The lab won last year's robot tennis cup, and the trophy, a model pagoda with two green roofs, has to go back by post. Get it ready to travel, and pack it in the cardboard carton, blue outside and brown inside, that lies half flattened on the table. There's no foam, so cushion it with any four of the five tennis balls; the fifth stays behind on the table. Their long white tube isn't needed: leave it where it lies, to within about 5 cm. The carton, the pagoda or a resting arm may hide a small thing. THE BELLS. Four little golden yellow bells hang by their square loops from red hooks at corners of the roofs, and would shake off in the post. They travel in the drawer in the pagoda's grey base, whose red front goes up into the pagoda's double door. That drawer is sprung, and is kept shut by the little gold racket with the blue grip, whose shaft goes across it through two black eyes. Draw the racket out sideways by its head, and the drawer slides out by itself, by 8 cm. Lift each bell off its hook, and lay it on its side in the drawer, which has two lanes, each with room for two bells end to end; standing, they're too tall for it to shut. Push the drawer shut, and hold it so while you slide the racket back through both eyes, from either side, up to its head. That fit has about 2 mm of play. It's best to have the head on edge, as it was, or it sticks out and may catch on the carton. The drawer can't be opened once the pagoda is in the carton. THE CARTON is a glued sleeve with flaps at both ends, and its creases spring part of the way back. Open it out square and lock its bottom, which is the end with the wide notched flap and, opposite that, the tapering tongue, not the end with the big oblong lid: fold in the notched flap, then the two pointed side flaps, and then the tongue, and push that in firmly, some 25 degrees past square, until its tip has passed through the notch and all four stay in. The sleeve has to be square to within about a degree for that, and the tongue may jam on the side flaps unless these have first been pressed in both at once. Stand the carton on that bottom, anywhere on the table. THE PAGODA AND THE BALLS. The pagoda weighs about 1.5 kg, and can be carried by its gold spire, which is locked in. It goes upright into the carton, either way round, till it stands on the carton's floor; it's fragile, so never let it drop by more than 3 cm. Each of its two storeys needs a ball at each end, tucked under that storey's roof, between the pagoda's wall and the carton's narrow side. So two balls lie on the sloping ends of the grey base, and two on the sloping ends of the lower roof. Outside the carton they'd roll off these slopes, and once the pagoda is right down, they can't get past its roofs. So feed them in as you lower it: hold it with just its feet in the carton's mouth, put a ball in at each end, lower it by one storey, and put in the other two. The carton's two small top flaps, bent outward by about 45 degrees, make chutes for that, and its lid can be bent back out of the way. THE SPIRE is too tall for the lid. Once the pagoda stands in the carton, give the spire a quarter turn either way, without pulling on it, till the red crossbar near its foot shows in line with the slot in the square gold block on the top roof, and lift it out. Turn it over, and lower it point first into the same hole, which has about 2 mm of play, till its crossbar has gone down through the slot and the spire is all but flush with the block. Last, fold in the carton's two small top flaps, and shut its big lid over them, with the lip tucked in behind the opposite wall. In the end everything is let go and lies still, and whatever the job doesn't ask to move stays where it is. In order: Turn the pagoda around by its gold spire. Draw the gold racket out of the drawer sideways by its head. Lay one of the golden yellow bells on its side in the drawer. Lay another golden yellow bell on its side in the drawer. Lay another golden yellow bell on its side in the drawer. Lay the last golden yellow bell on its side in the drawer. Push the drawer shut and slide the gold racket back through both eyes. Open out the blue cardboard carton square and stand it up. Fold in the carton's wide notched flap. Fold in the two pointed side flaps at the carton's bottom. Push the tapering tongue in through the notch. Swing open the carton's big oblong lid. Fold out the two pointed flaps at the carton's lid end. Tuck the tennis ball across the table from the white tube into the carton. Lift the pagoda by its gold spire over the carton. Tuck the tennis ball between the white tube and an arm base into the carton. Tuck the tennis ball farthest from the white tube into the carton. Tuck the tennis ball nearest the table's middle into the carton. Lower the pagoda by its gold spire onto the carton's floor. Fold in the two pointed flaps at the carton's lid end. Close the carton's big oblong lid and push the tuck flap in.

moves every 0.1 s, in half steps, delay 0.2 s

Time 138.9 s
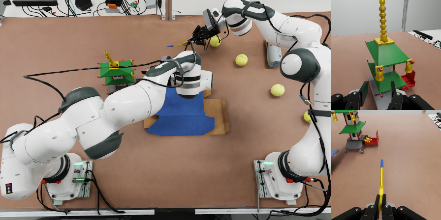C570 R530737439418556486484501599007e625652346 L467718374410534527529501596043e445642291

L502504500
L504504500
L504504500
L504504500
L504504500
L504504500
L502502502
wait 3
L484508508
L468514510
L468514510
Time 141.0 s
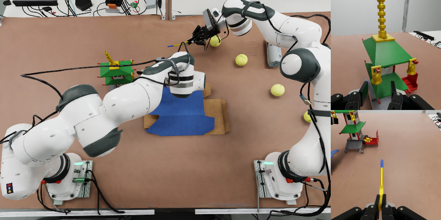C570 R530737439418556486484501599007e625652346 L460723377409532527529500596043e444641293

L470494500
L472494500
L476492498
L480492496
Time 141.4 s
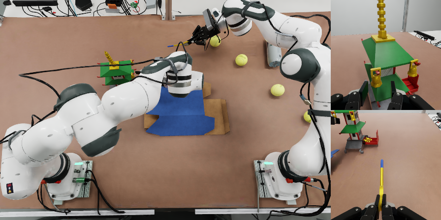C570 R530737439418556486484501599007e625652346 L458724378410533527529500596043e443640293

L484490496
L486490496
L488488496
L488488496
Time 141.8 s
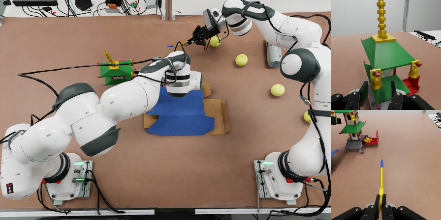C570 R530737439418556486484501599007e625652346 L456724378409533527529500596043e443639293

L490488494
L492490496
L496494496500500498460
L500498498500500500460
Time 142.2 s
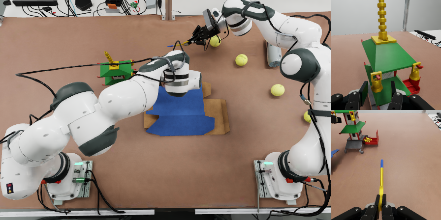C570 R530737439418556486484501599007e625652346 L455723378410534527529500596043e442637293

L502502498500500500460
L502504500500500502475
L502504500500500500480
L502504502500500500480
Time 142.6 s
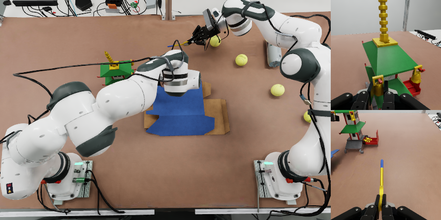C570 R530737439418556486484501599007e625652346 L455722377410534527529500596021e441636292

L502504502500500500480
L502504502
L502504502
L502504502
L502504502
L502504502
L502504502
L502504502
L502504502
L502504502
L502504502
L502504502
L502504502
L502504502
L502504502
L502504502
L502504502
L502504502
L502504502
L502504502
L502504502
hold
L504500502
L506498502
L508496502
L510494502
L510494502
L508494500
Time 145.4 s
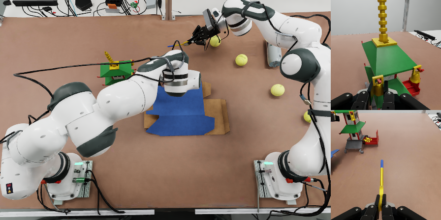C570 R530737439418556486484501599007e625652346 L455722378410534528529500596021e441636292

L506494498
L504494498
L504494496
L504494496
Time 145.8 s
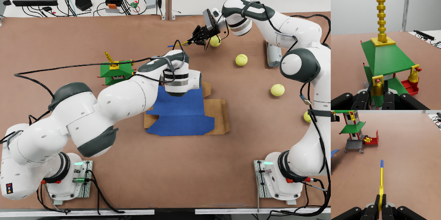C570 R530737439418556486484501599007e625652346 L456722378410534528529499596021e442637292

L504494496
L502494496
L500494496
L498494494
L498494494
